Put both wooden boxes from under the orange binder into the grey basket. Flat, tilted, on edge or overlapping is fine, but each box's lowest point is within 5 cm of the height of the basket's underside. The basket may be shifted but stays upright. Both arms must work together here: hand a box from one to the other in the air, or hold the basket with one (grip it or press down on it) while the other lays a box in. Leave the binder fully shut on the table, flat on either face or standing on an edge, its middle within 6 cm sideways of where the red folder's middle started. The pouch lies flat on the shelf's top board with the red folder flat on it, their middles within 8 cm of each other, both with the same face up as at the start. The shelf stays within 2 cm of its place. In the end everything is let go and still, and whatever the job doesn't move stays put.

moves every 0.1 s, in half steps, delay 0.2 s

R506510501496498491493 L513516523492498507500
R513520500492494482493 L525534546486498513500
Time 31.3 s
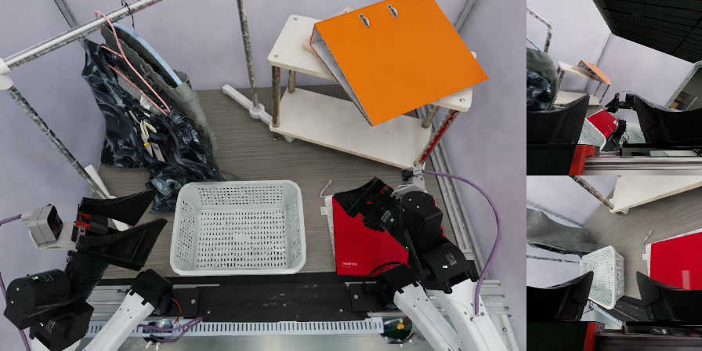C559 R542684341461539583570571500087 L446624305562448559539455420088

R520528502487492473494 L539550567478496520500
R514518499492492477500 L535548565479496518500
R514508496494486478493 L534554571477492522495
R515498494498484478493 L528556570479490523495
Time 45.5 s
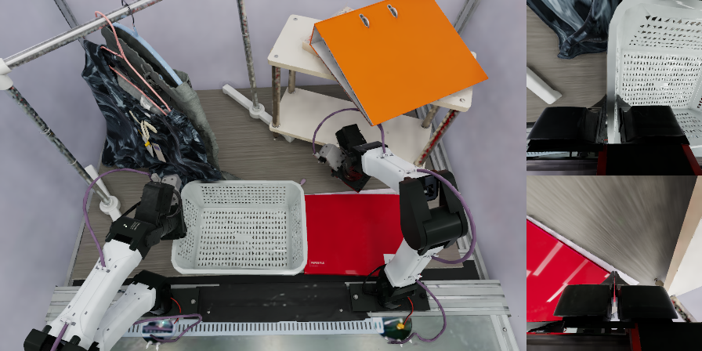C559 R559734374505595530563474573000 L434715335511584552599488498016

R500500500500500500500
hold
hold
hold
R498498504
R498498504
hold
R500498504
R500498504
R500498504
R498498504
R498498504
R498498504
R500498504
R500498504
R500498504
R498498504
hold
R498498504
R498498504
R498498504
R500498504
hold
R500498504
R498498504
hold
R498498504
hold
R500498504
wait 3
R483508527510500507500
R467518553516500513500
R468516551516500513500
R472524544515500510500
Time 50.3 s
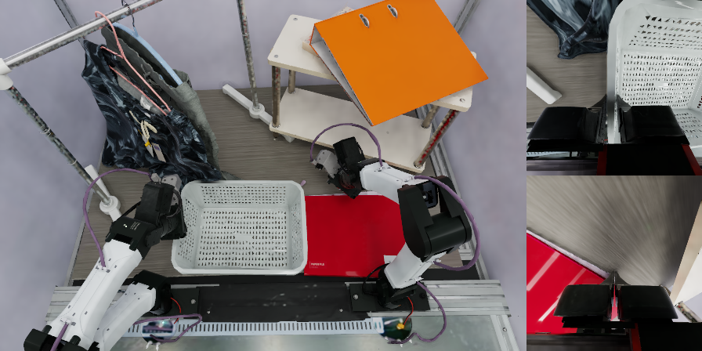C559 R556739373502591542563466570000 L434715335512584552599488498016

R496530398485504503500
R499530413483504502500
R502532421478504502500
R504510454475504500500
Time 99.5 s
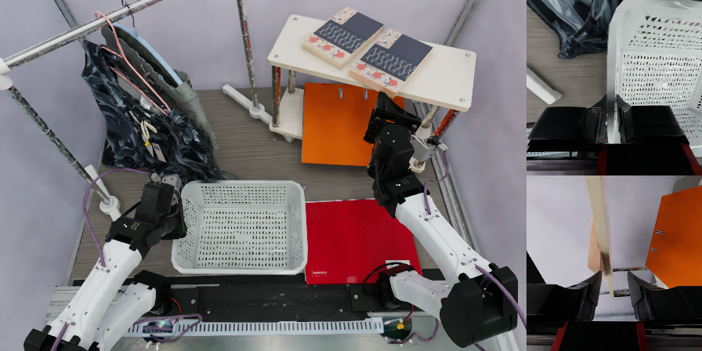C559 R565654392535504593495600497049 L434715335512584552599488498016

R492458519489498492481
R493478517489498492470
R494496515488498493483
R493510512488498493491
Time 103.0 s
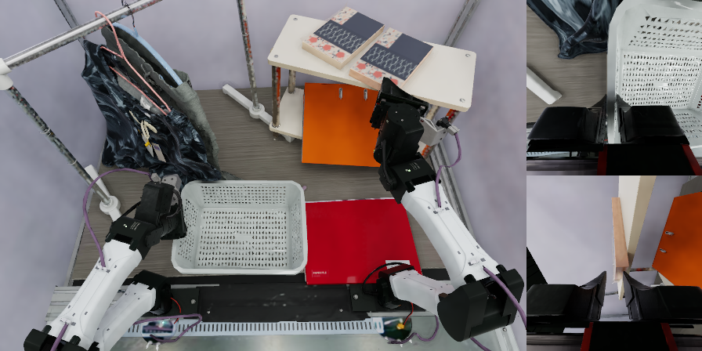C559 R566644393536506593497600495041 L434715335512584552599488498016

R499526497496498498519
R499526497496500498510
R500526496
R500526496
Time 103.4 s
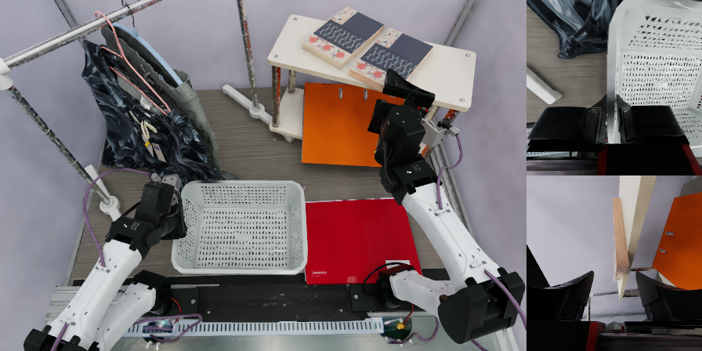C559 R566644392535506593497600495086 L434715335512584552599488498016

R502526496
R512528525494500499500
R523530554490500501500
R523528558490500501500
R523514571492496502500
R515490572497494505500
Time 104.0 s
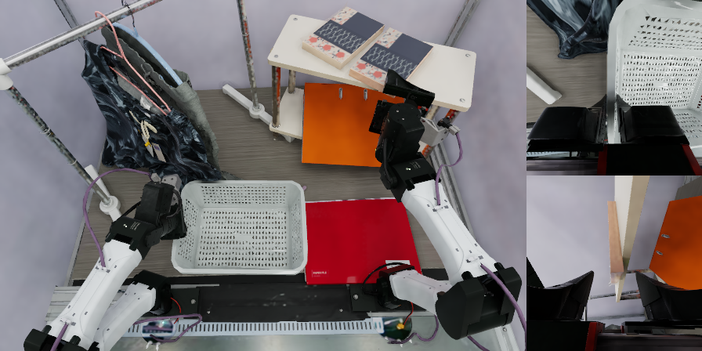C559 R569648396537510592498600491086 L434715335512584552599488498016

R511476560501494507500
R507506542502496505500
R500536521502496505500
R498560508502496505500
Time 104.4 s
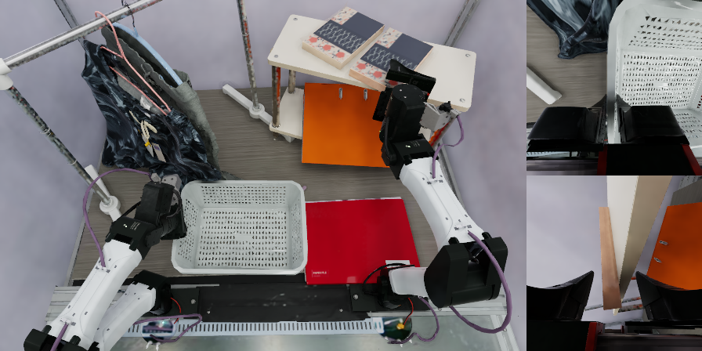C559 R573650407537514592497599486086 L434715335512584552599488498016

R497586505502496505500
R494578506502498505500
R495564504
R496562503490498501500
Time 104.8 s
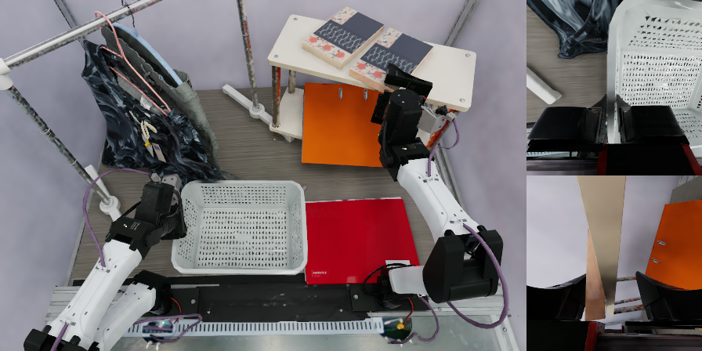C559 R573655408536511593496599489087 L434715335512584552599488498016

R494562485486500501500
R488562471484500500500
R483562456484500500500
R479562446482500499500
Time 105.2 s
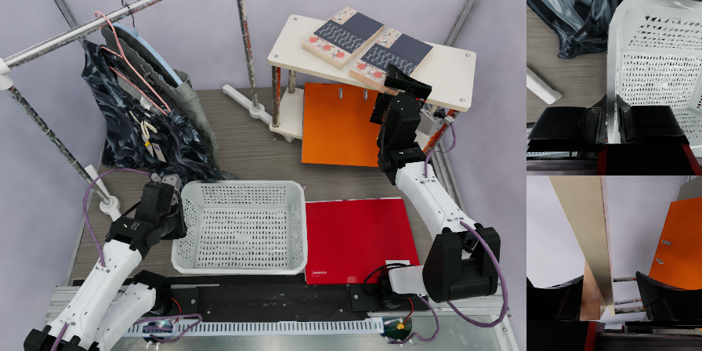C559 R573655408535507593495600494087 L434715335512584552599488498016

R477562442480500498500
R476562444480500498500
R478562445480502498500
R480562444480502498500
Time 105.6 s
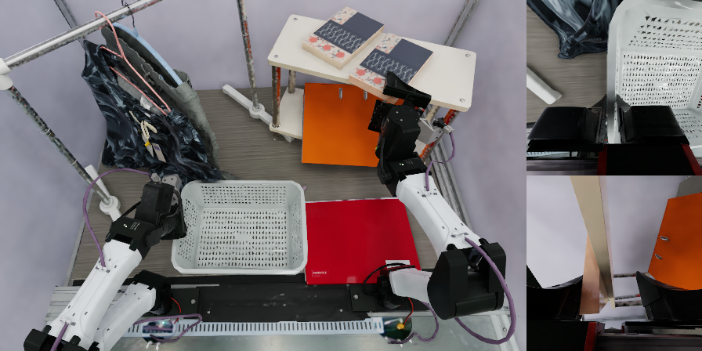C559 R570655402534506594494600495087 L434715335512584552599488498016

R488562459480502498500
R495560475481504497500
R499534486484504496486
R498506487489504494486
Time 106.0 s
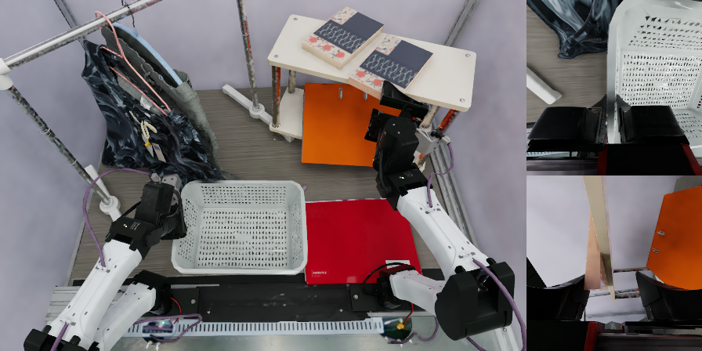C559 R567655395533506594494600495087 L434715335512584552599488498016

R496482486490504493476
R496466486491502491485
R496464491493502492468
R497470494497502494477
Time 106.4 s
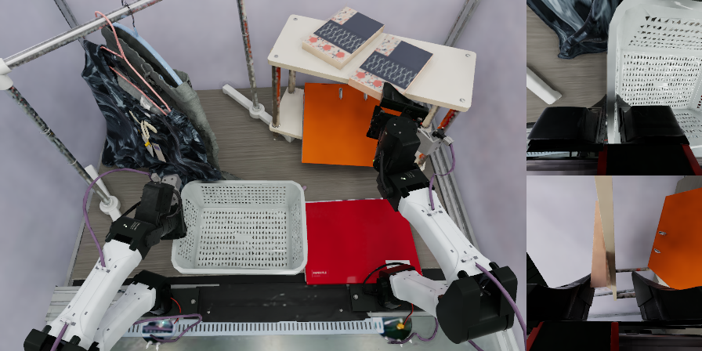C559 R567652394534506594495600496065 L434715335512584552599488498016

R497472496497502496462
R498476499497502496476
R498482499496502498467
R498496499496502498477
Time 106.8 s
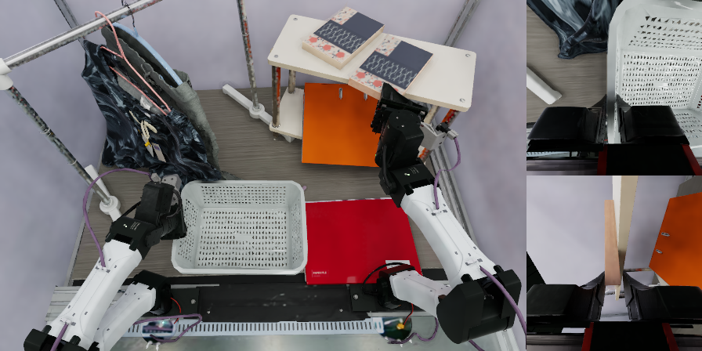C559 R567648393535506594497600495027 L434715335512584552599488498016

R498498499496502498477
R498498499498502499477
hold
hold
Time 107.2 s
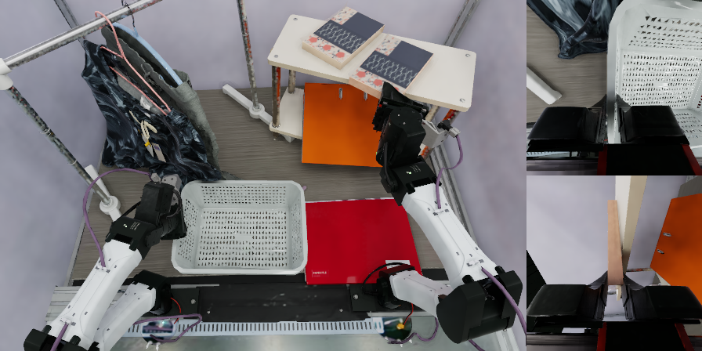C559 R567646393535506594497600494023 L434715335512584552599488498016

hold
hold
hold
hold
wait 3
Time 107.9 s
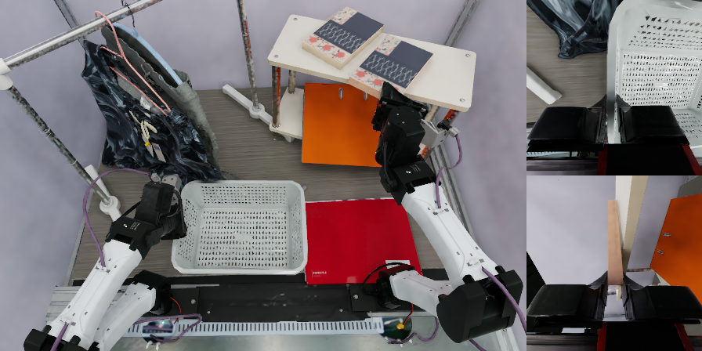C559 R567646393535507593497600494023 L434715335512584552599488498016

hold
R501454489508500502490
R504408480516500504490
R498374458521494503490
R493348442531490501490
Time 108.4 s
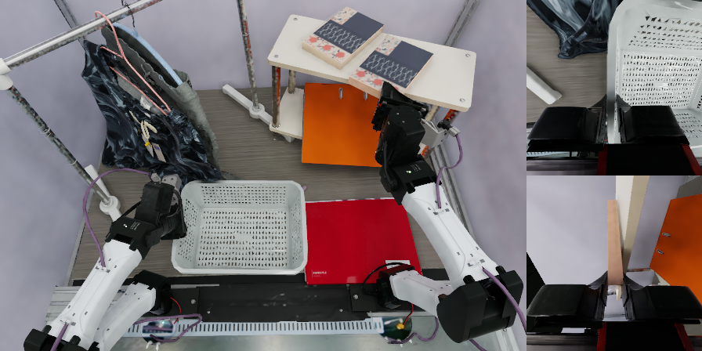C559 R567645393535507593498600493022 L434715335512584552599488498016

R479360425533480493490
R469368410537472486490
R458382402537464479490
R450398400537458474490
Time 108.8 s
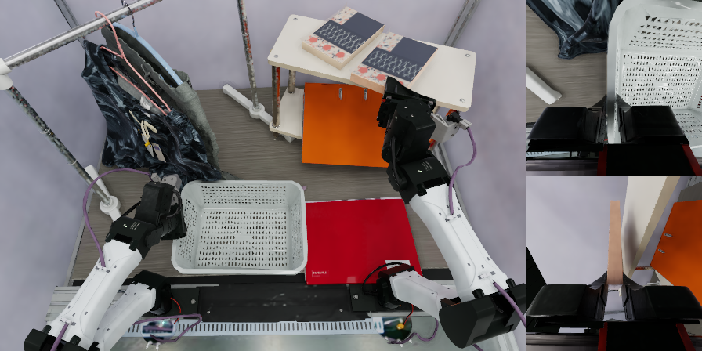C559 R566637388533507594504600492022 L434715335512584552599488498016

R442420405534456471490
R438440409532454467490
R433460418526454464490
R430470423525452461490
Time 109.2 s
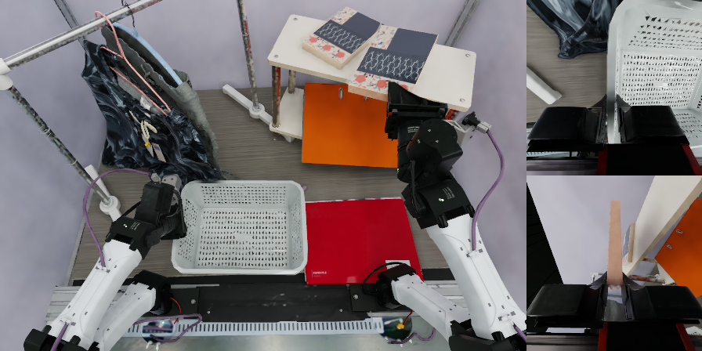C559 R561626374518495598518598501022 L434715335512584552599488498016

R430472428525452461490
R431474426527452462490
R433474427529452463490
R432476429530452466490
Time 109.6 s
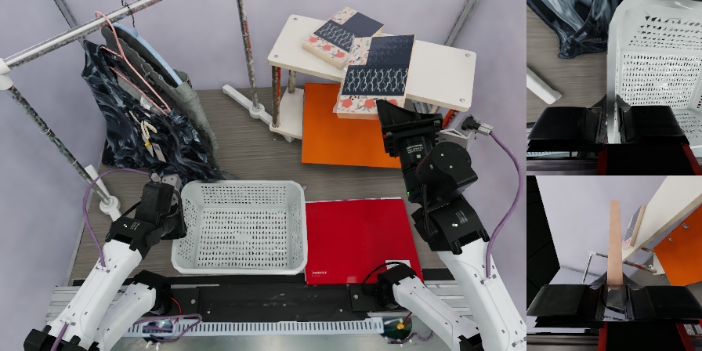C559 R552627364497492600537593509022 L434715335512584552599488498016

R433478430530452466490
R434480432532454467490
R434484432532452467490
R438486434532452467490
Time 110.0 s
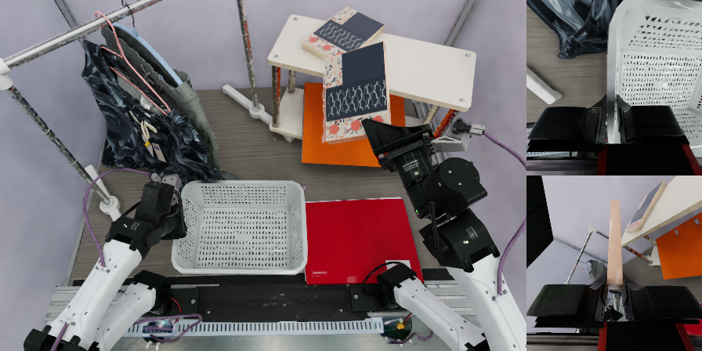C559 R544628355476491597551583521022 L434715335512584552599488498016

R442486435533454468490
R442486435534454471490
R440488438534452471490
R442490439533452472490
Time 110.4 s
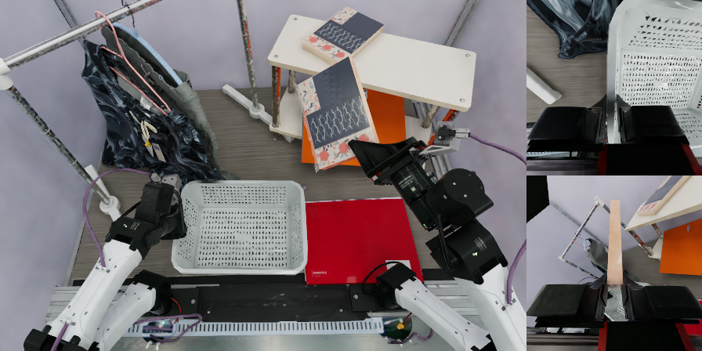C559 R536632346455493589561570536022 L434715335512584552599488498016

R446492444535452473490
R445492445534452475490
R442492448536450476490
R440494451536450476490
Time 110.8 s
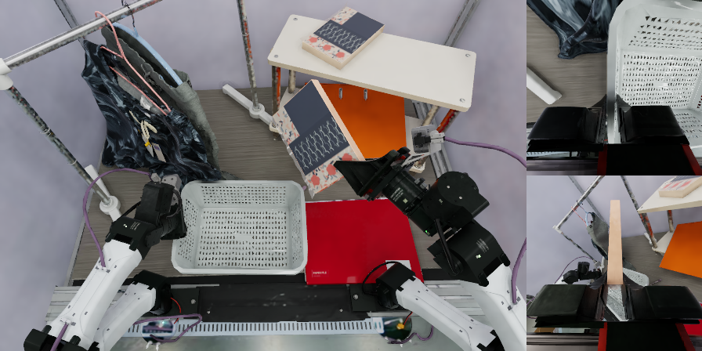C559 R528637338437500578565556552022 L434715335512584552599488498016

R435498460535450478490
R433500468533450477490
R430500478535450478490
R428500481536450481490
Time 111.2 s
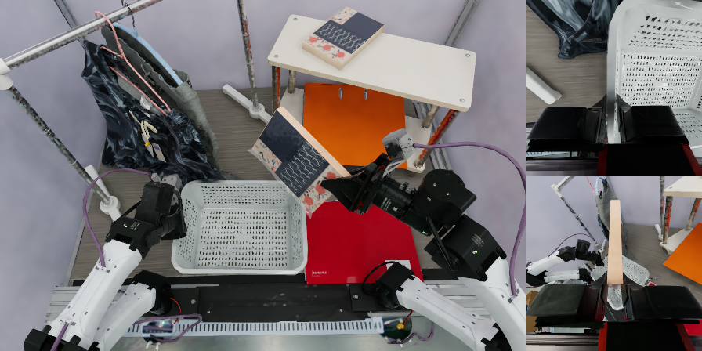C559 R520644332423509563561540569022 L434715335512584552599488498016

R426496485536448483490
R425492487537448486490
R425492500538450489490
R425490512539454491490
